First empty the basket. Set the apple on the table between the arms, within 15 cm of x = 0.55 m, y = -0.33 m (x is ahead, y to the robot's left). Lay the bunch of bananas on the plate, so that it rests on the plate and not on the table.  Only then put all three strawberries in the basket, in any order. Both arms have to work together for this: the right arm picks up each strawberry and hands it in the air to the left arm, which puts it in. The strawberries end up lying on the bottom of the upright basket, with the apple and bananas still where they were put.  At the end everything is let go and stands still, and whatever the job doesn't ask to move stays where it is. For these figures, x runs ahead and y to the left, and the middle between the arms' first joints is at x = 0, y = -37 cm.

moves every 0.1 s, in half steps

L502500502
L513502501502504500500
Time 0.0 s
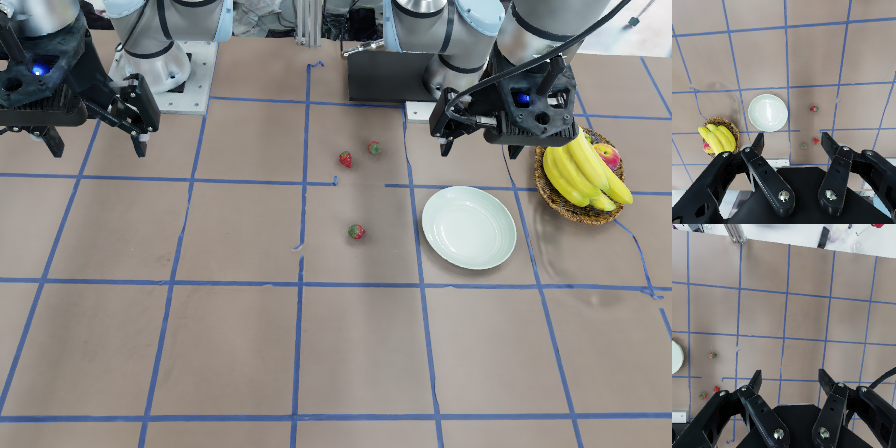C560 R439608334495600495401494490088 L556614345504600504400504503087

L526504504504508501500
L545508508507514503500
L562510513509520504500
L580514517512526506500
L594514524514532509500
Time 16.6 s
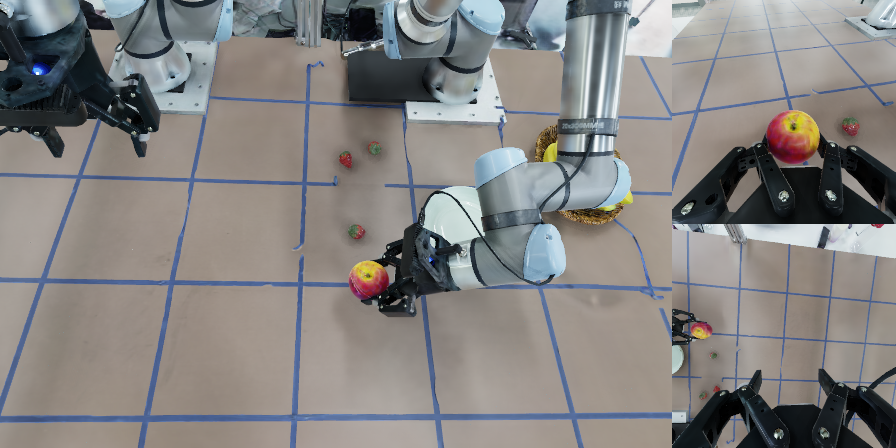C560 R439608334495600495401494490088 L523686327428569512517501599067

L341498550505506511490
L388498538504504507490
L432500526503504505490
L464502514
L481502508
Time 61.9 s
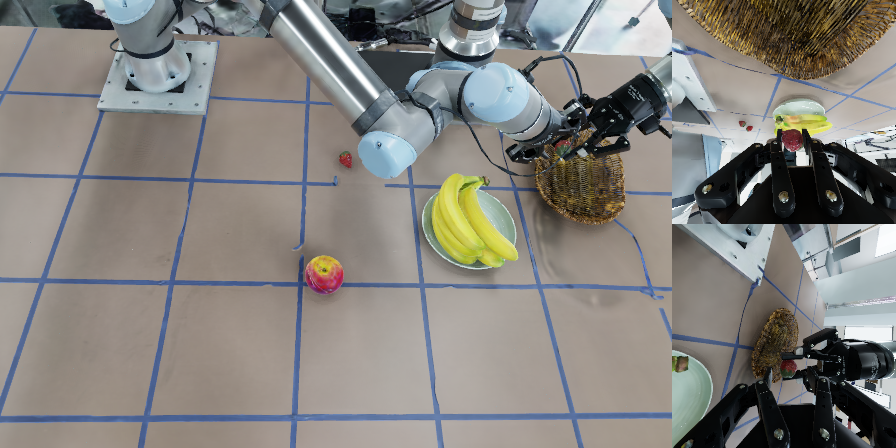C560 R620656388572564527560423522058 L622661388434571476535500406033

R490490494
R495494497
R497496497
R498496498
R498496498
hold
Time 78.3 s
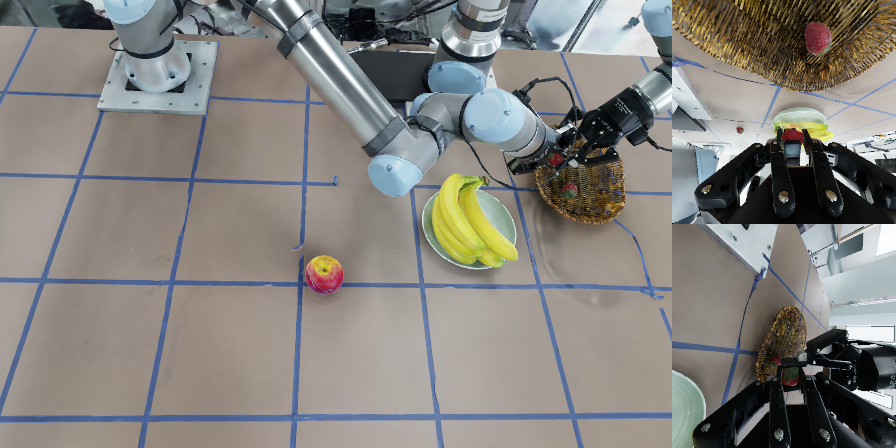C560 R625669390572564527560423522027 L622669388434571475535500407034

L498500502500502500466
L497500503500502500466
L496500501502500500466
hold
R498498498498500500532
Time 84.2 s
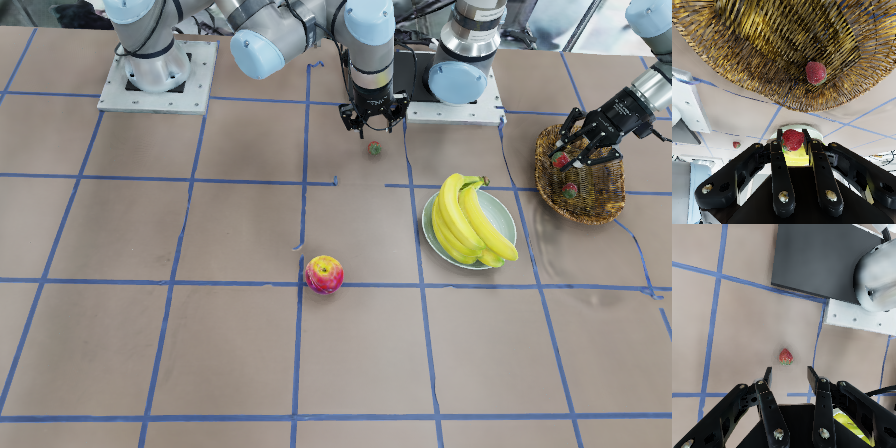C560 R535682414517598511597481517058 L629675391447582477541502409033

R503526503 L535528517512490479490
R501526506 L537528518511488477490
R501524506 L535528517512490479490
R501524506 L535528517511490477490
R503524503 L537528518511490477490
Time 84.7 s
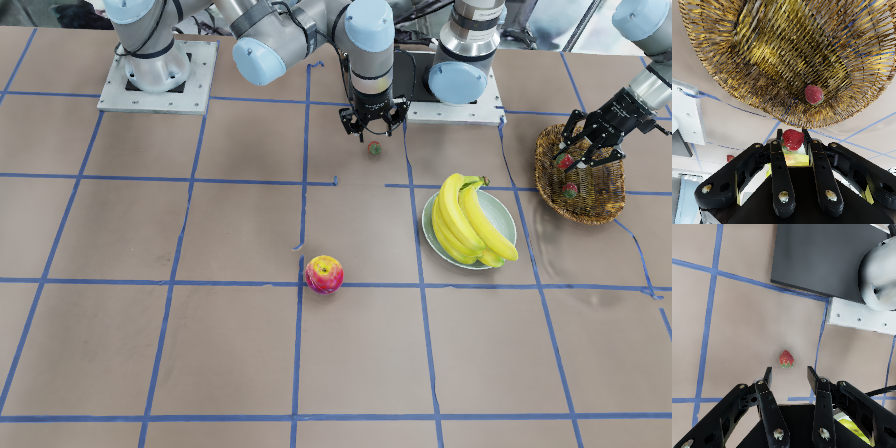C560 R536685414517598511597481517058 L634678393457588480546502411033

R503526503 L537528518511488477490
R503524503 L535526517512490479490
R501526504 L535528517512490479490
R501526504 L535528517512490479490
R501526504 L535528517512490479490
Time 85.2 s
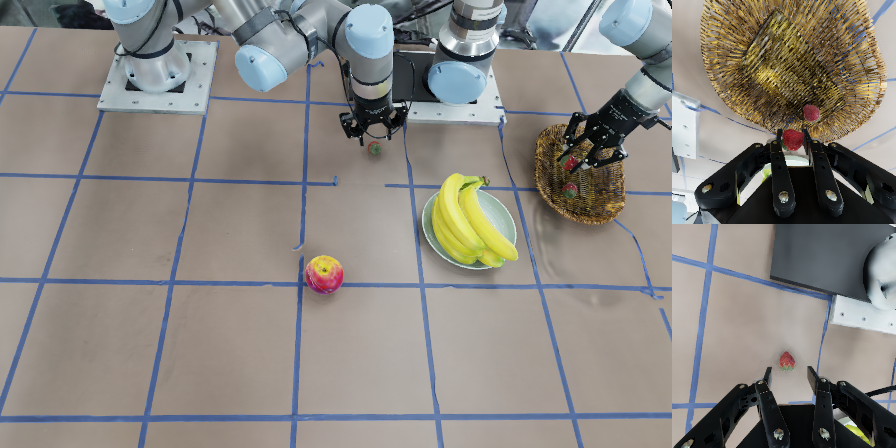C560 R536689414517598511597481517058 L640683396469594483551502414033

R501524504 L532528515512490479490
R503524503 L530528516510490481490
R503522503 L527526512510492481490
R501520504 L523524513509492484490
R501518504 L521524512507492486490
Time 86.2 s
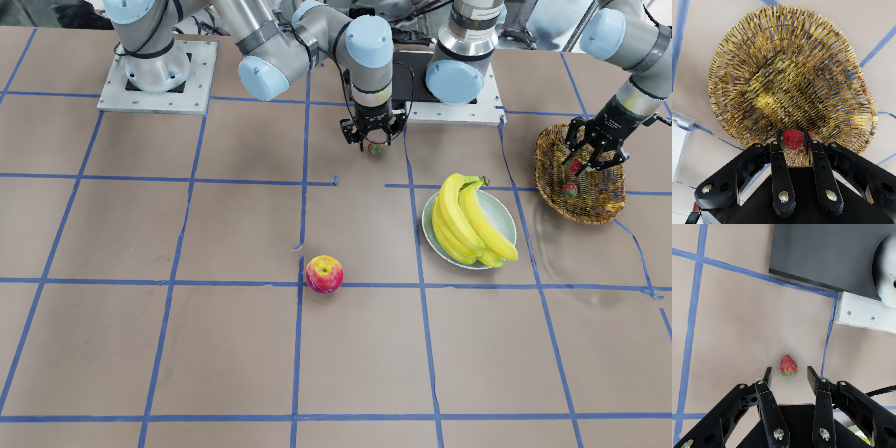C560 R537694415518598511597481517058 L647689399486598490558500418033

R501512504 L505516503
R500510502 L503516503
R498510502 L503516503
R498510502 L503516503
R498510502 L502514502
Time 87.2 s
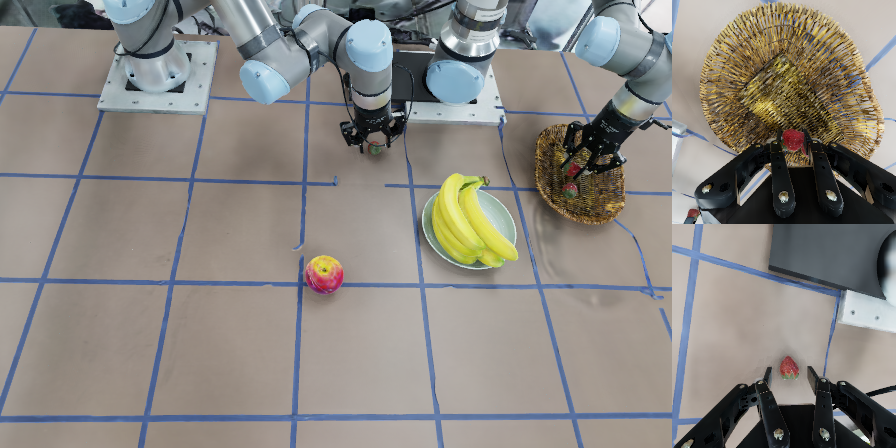C560 R537695415517598511597481517058 L648693399487599489558499419033

R500506502 L500510502
R500506502 L500510502
R500506502 L501510504
R500506502 L501510504
R498504502 L501510504
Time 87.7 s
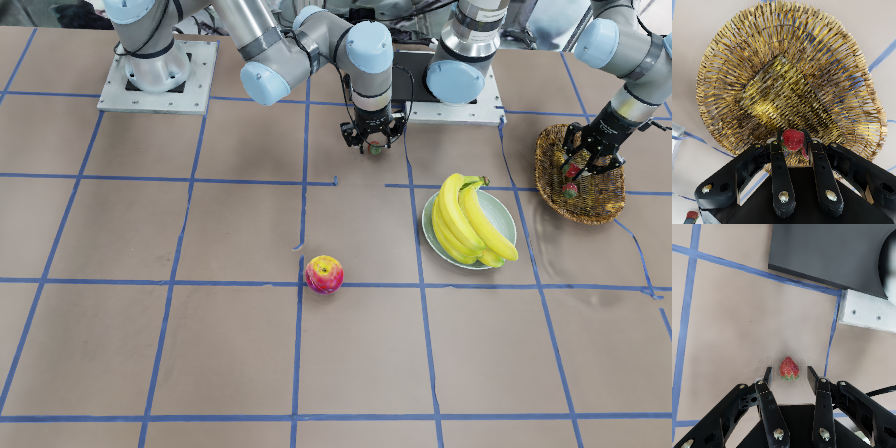C560 R537696415517598511597481517058 L649694400487599489558499419033

R498504502 L500510502
L500508502
L500506502
hold
hold
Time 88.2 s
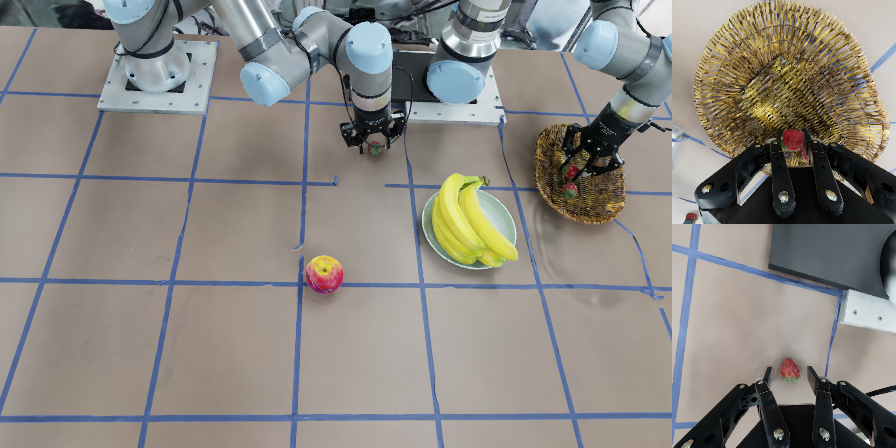C560 R537697415517598511597481517058 L649695400486599489558499419033

hold
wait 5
R500500500500500500460 L500498498500502500540
R500500500500500500460 L500498498500502500540
R500500500500500500460 L500498498500500500540
L500498498500500500540
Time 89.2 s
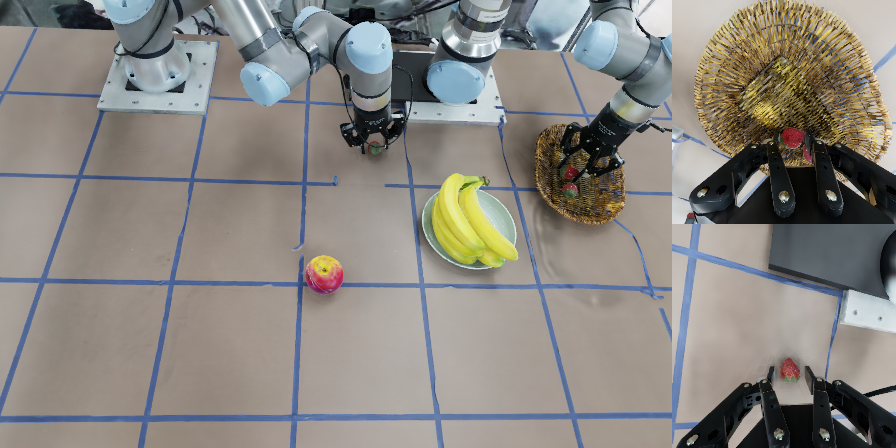C560 R537697415517598511597481517043 L649695400486598490558500419049

R500498500500500500460 L500498498500500500540
R500498500500500500465 L500498500500500500530
R500486498500500500473 L498490498500500500515
R497476497500500500473 L495482497500500500514
R495464495500500500473 L495474495500500500506
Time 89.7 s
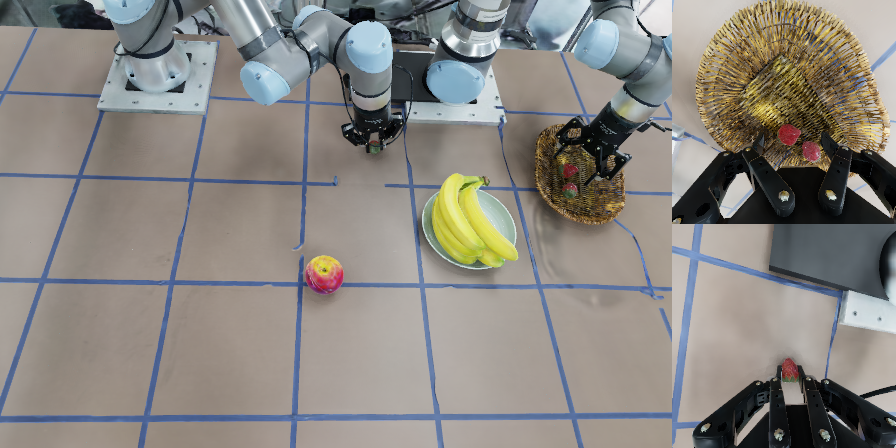C560 R537696415517598512597481517027 L648694400486598490558500419086

R494454493 L492468494
R494452493 L492466494
R494450493 L488468490498500502500
R497448495 L483470489497502505500
R497448497 L480474486496502509500
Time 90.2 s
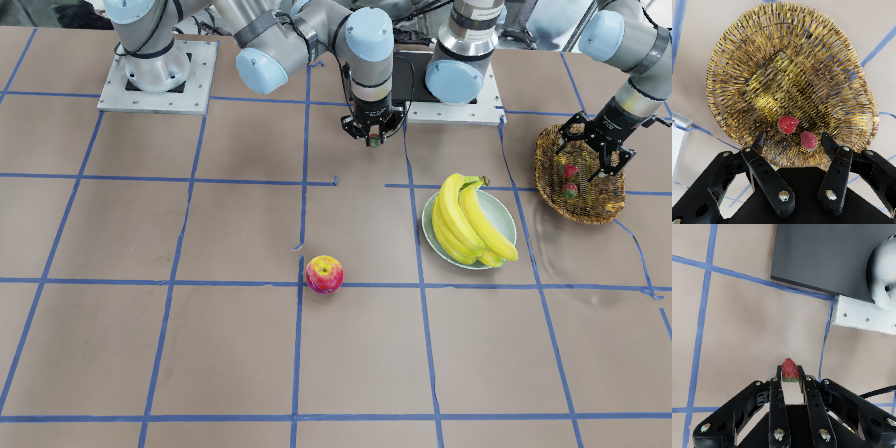C560 R536690415517598512597481517027 L647690399486598490558500418087

R499448496 L478474484494502510500
R499448496 L476476483494502512500
R499460496 L481482488494502508500
R499458496 L480482486494502510500
R500458498 L478482486494502510500
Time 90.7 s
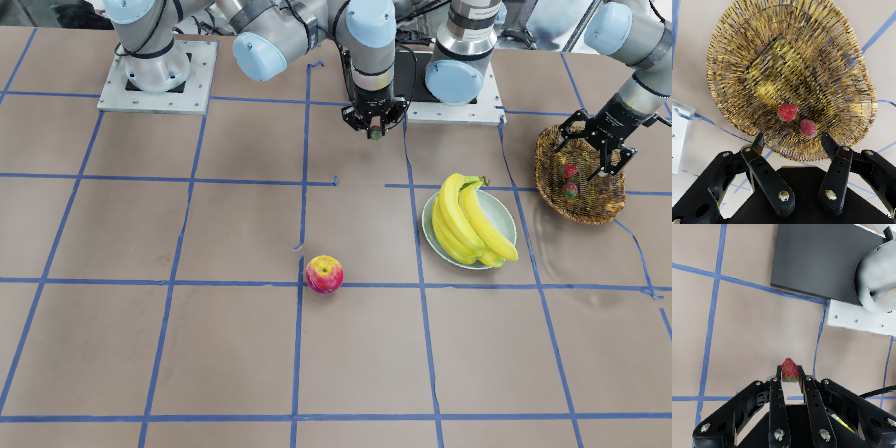C560 R536683415517598512597481517027 L644686396480597487557500418087

R502454498 L478482482494502510500
R502450498 L476480483492502510500
R502448498 L473480481492502512500
R502448498 L473480481492502512500
R500448498 L473480479492504512500
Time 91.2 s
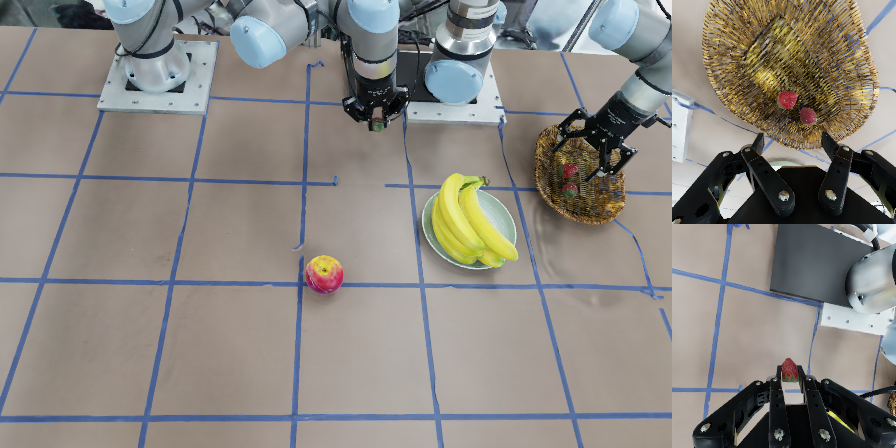C560 R536676414517598512597481517027 L640683394475595484556501417087

R500448498 L473480479492504512500
R500446500 L473480479492504512500
R500446500 L471478480492502512500
R502446500 L471478480492502512500
R502446500 L471478482492502512500
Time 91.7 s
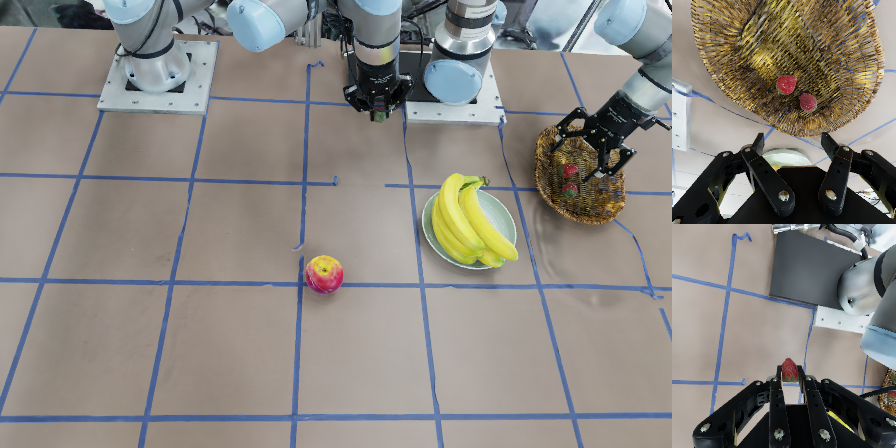C560 R535669414517598512597481517027 L636680391469593481555501416087

R502446500 L473478481492502512500
R502446500 L473480481492502512500
R500448500 L473480479490502512500
R500448500 L473480479490504510500
R500448500 L473480479492504510500
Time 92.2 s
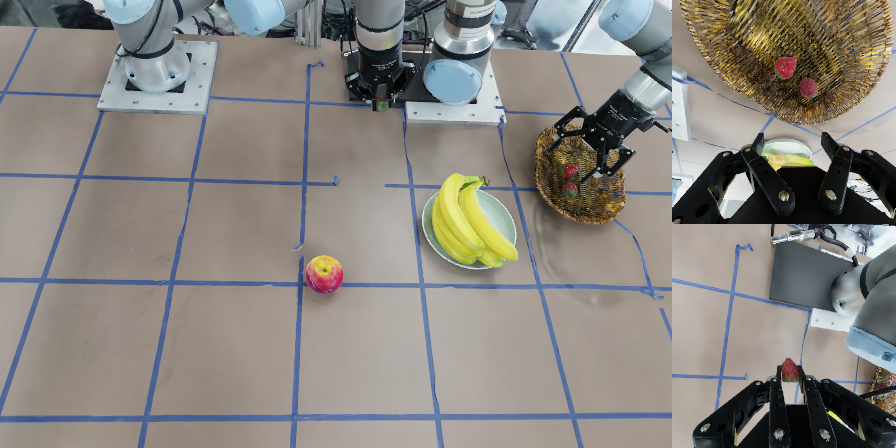C560 R536662414517598511597481517027 L632677388463590478554501416087

R500450500 L475480481492504510500
R502454500 L476482483494502510500
R502456500 L478482484494502510500
R502460500 L480484486494502510500
R502466500 L483488489495502507500
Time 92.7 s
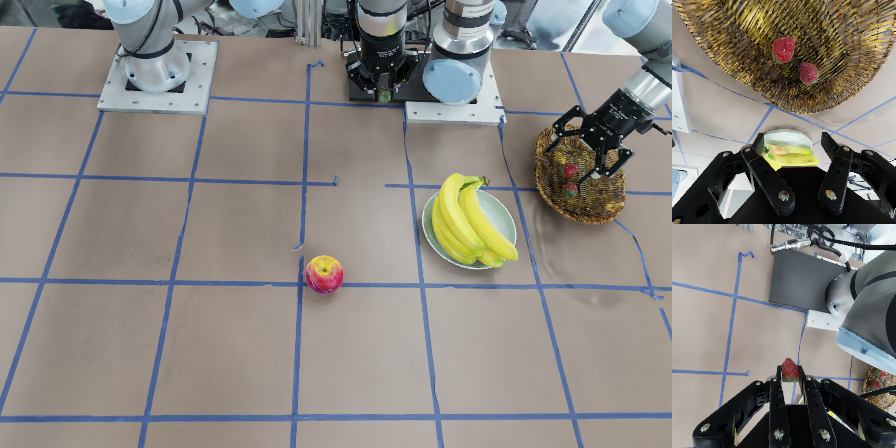C560 R536654414517598511597481517027 L628674386458587475552501415087

R500470500 L485488489495502507500
R500472500 L488490490495502505500
R500474500 L488490490495500505500
R500476500 L488492490495500505500
R502478500 L490492492
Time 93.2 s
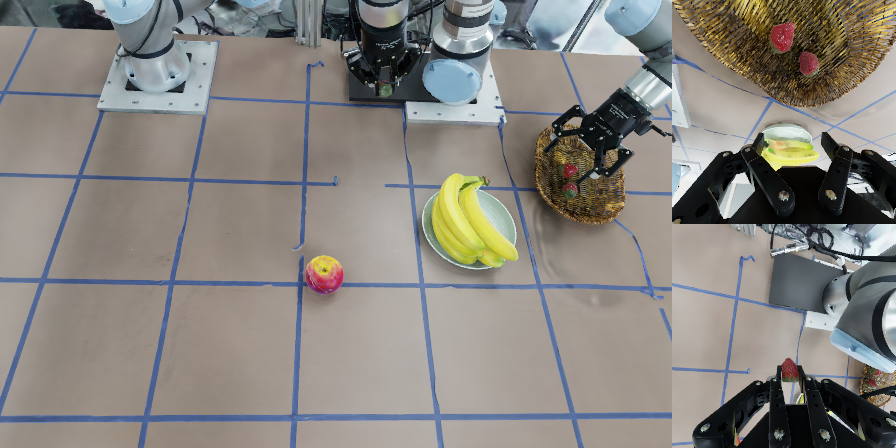C560 R535651414517598511597481517027 L626672384455585473552500414087

R502478500 L490492492
R502480500 L492494494497502505500
R502482500 L492494494
R500484500 L493494495
R500484500 L493496495
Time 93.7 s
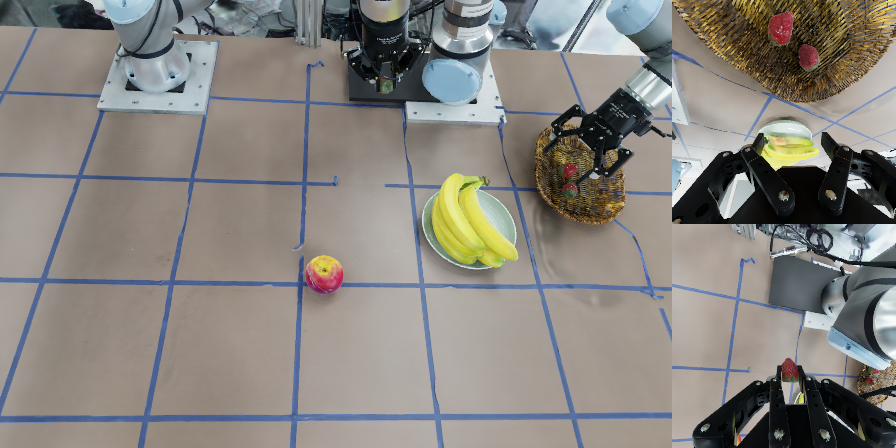C560 R536648414517598511597481517027 L625671383453584472551500414087

R500486500 L493496495
R500486500 L495496495498500502500
R500488500 L495496495
R502488500 L495496497
R502488500 L495498497498500502500
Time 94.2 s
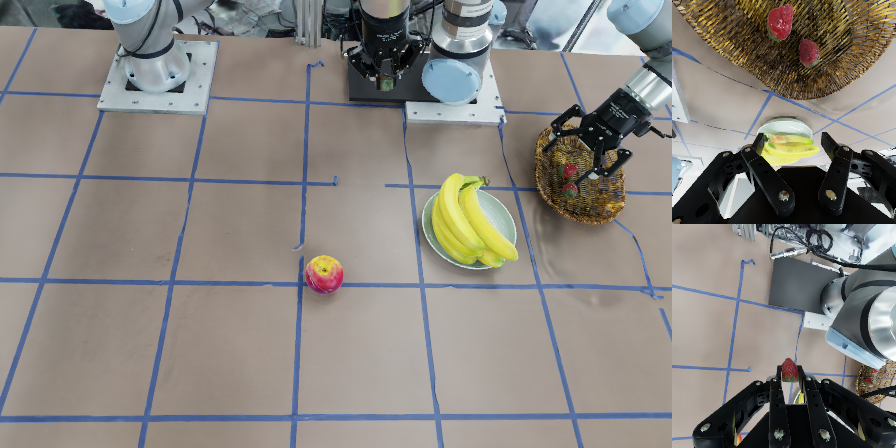C560 R535647414517598511597481517027 L624671383452583472551500414087

R502488500 L495498497
R502488500 L495498497
R500488500 L497498497497500503500
R500488500 L497496497
R500488500 L497496495
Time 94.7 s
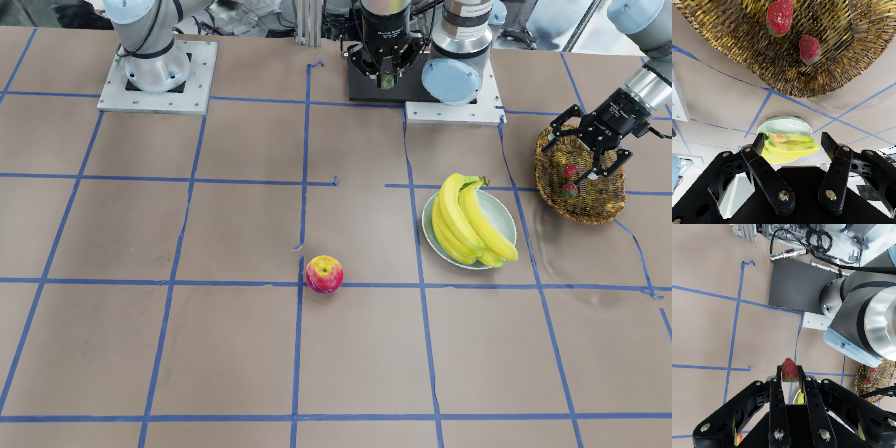C560 R536646414517598511597481517027 L623670382451583471551500414087

R500490500 L497496497
R500492500
R502492500
R502494500
R502496500
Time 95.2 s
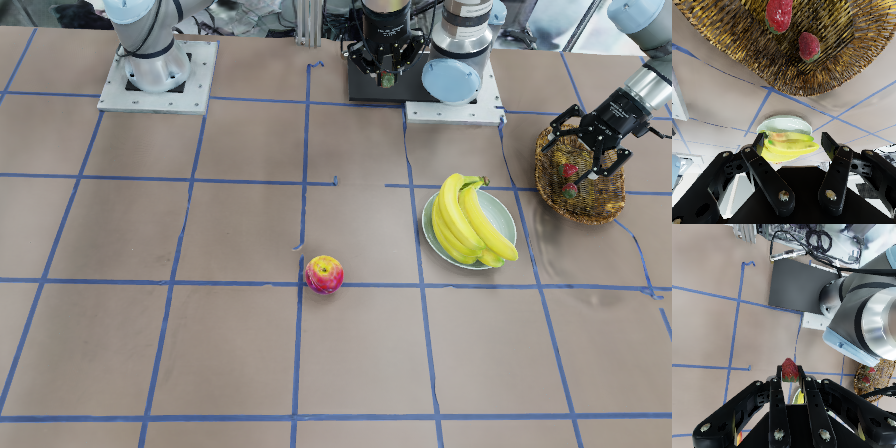C560 R536645414517598511597481517027 L623670382451582471551500414087

hold
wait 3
R512500497502500498490
R546502484504498491490
R599506465508496480490
R659514442511492469490
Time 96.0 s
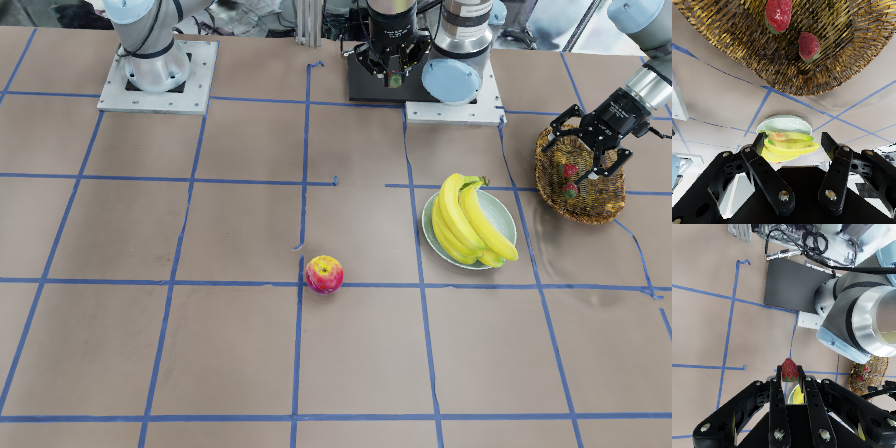C560 R541644413521597513596477517027 L623670382451582471551500414087

R718520420515490456490
R763532402518486445490
R713528419514488454490
R731538413515486447490
R740550409516482443490
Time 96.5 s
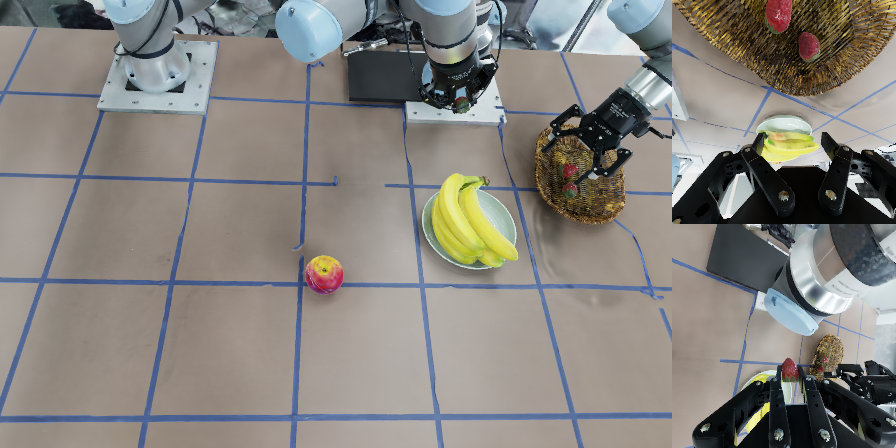C560 R575648401543588522586453520027 L623670382451582471551500414087

R691544428512486454490
R702556424513482448490
R699568427514480444490
R699580429515478437490
R686588434515476437490
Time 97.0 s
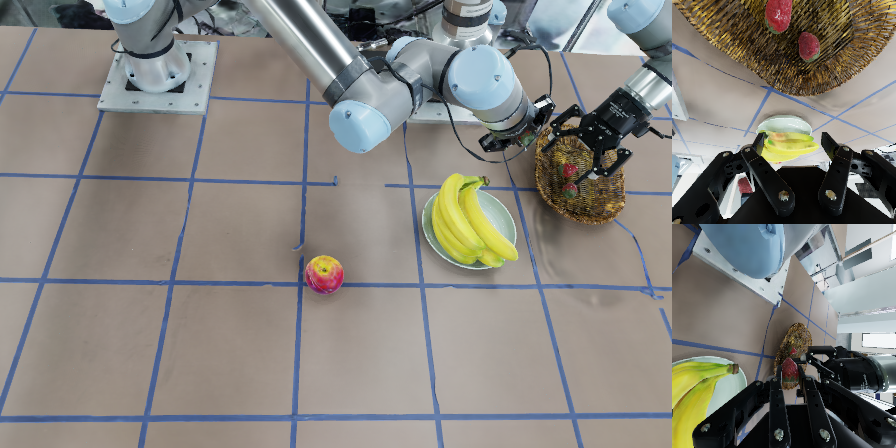C560 R606656389563570534567429523027 L623670382451582471551500414087

R656590446512476442490
R620582461509480451490
R582566473506484462490
R549546483503490475490
R526528490501494485490
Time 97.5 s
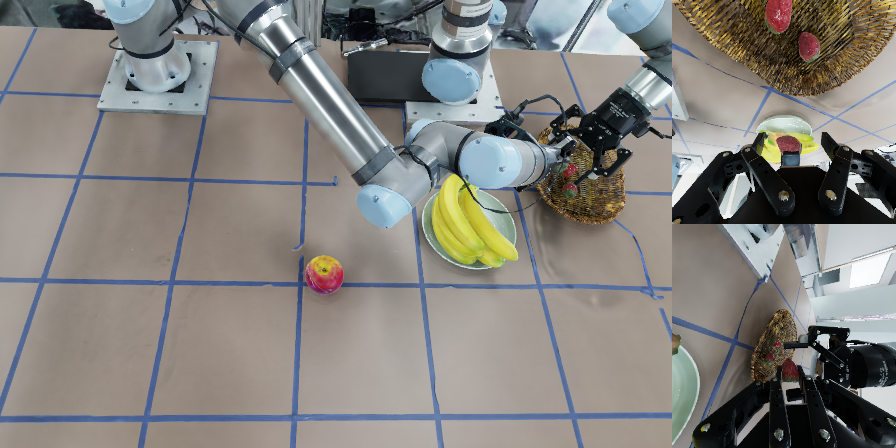C560 R624666384574552543545414525027 L623670382451582471551500414087

R513518493501498494490
R505512495
R501508496
R499506496
R499506496
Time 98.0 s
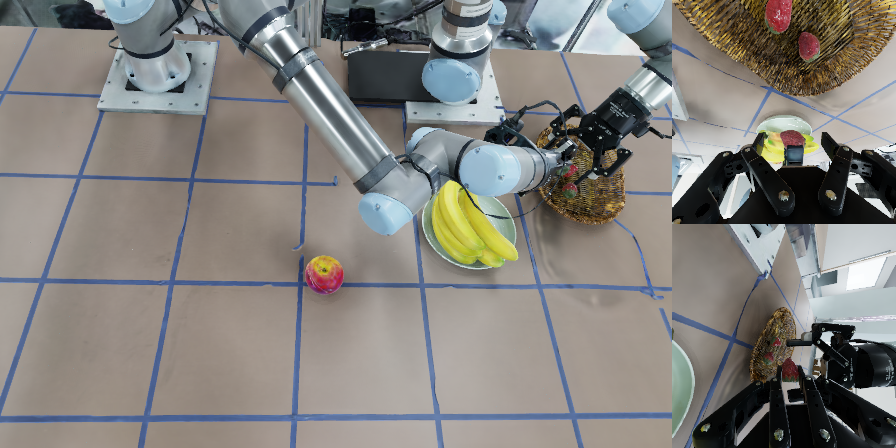C560 R625667383575550544543414525027 L623670382451582471551500414087

R500504498
hold
hold
hold
L500500500500500502460
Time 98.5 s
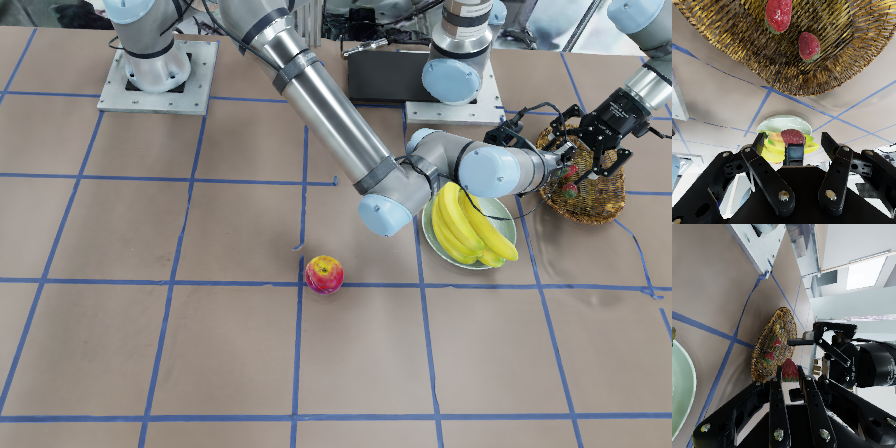C560 R625668383575550544543414525027 L623670382451582471551500414087

L500500500500500502460
L500500500500500500460
hold
L502498500500500500460
L502498500500500500460
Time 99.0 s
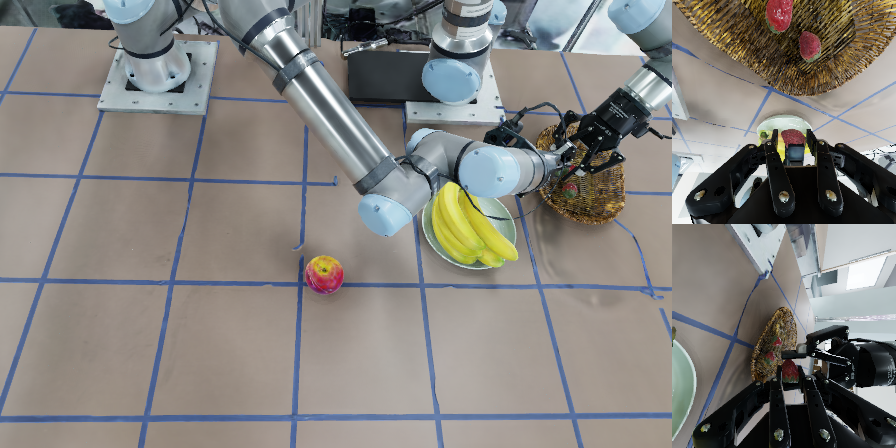C560 R625668383575550544544414525027 L623670382451582471551500414047

L502498500500500500460
L500500500500500500460
L498500500500500500465
L498502500500500500468
L498502500500500500468
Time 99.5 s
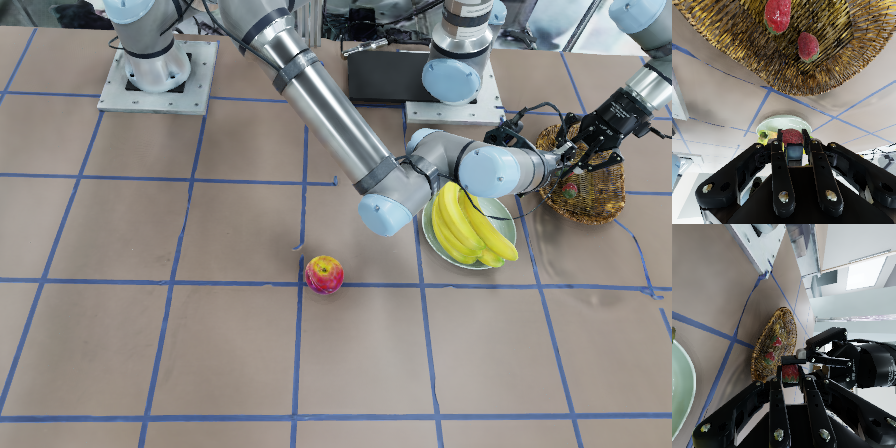C560 R625668383575550544544414525027 L623669382451582471551500414032

R500500500500500500531 L498502500500500500468
R500500500500500500531
R500498500500500500531
R500498500500500500531
R495496497500500500530 L508506508504496499490
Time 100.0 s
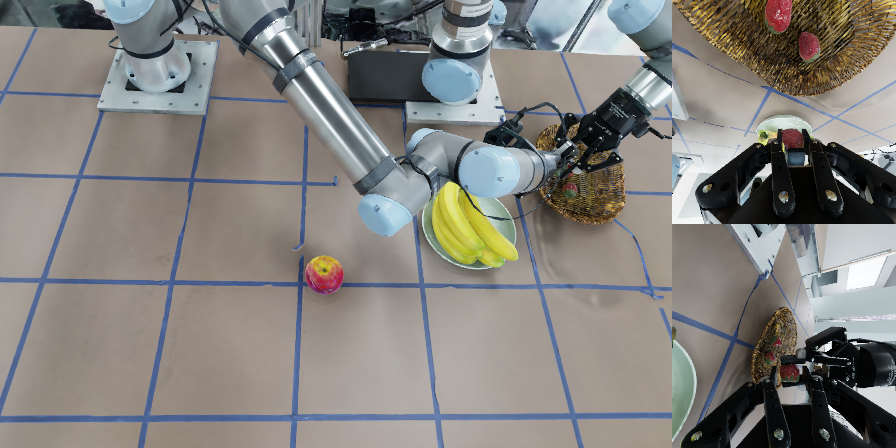C560 R625668383575550544544414525051 L623670382451582471551500414032

R493494495500500500515 L518510516505492495490
R488492492 L526514523506488492490
R486492491 L530516526508488492490
R486490491 L533518527508486492490
R486490491 L533518527508486492490
